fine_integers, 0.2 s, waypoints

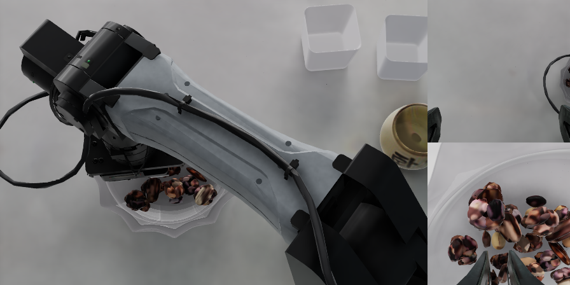R 283 95 42, -2 -2 -100, 12 -99 2, 17. L 273 328 306, 46 1 -89, 1 -100 -1, 98. Camera 63 11 772, 32 0 -95, 1 -100 0
28254,9483,4198,31174,1818,-303,1731,27291,32832,30622,-30458,-72,-7369,9820

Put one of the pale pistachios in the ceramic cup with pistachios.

28255,9485,4212,31177,1818,-300,1687,27289,32828,30627,-30458,-68,-7373,9820
